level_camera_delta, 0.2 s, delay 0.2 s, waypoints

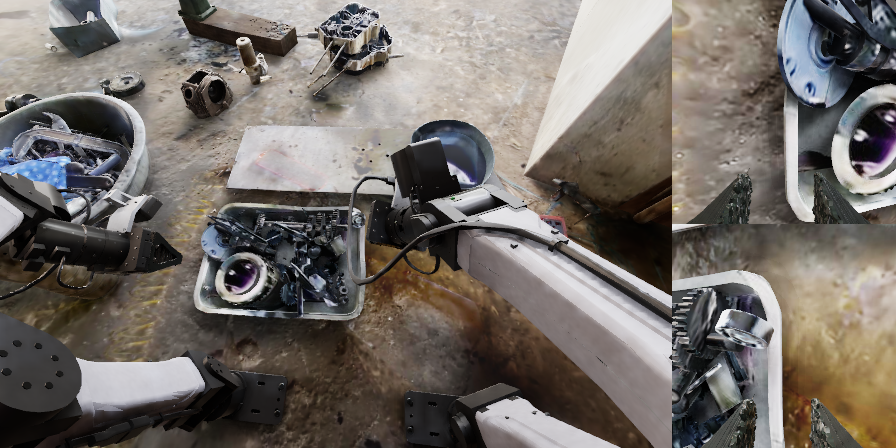R 59 469 234, -30 87 38, 93 35 -7, 29. L -328 461 179, 33 92 19, 94 -33 -6, 33. Camera 557, -4 88 47, 100 5 0

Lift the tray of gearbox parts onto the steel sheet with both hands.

R477534494500499501501 L528543492498500494499
